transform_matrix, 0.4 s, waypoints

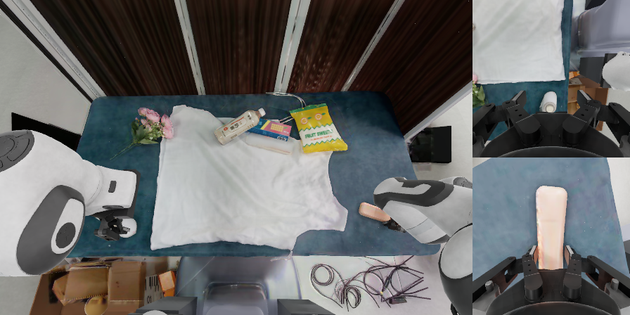R 378 -549 18, 0 0 -100, -95 33 0, 46. L 325 256 312, -1 -1 -100, -100 -3 1, 85. Camera 212 -28 878, 42 3 -91, 2 -100 -3
right matrix: -0.326 -0.945 0.003 0.378 -0.945 0.326 -0.005 -0.549 0.004 -0.005 -1.000 0.018; gripper: 0.046
left matrix: 0.032 -0.999 -0.013 0.325 -0.999 -0.032 -0.011 0.256 0.010 0.013 -1.000 0.312; gripper: 0.085

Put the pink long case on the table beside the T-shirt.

right matrix: -0.327 -0.945 0.003 0.377 -0.945 0.327 -0.005 -0.547 0.004 -0.005 -1.000 0.019; gripper: 0.085
